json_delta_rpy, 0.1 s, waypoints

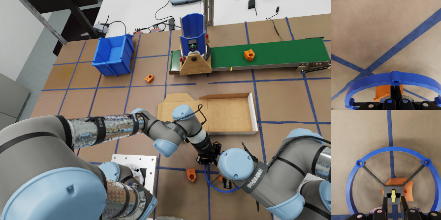R 70 -71 81, 0 0 -100, -100 2 0, 20. L 106 -35 45, -43 -39 -81, 68 -73 -1, 3. Camera -2 2 859, 40 24 -89, 9 -97 -22

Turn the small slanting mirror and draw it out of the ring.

{"right": {"position": {"x": 0.2, "y": 0.0, "z": -5.2}, "rotation": {"roll": 0.0, "pitch": 0.0, "yaw": -0.1}}, "left": {"position": {"x": 0.0, "y": 0.3, "z": -1.5}, "rotation": {"roll": 0.1, "pitch": 0.0, "yaw": 0.0}, "grip": 0.00}}
